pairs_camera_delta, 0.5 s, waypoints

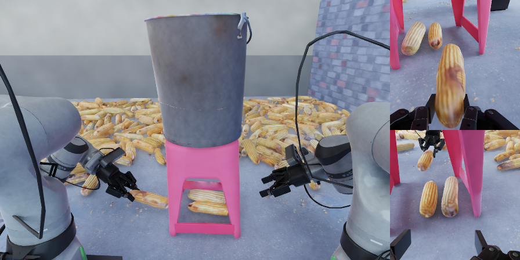R 243 212 951, -81 41 41, 30 -31 90, 88. L -229 249 992, 79 61 -10, -35 30 -89, 41. Camera 617, 0 -94 -33

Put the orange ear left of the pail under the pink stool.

R: position x=+0 y=+0 z=+0 | L: position x=+139 y=+30 z=-47 rotation rx=+0.5 ry=+0.8 rz=-1.0 grip=-40
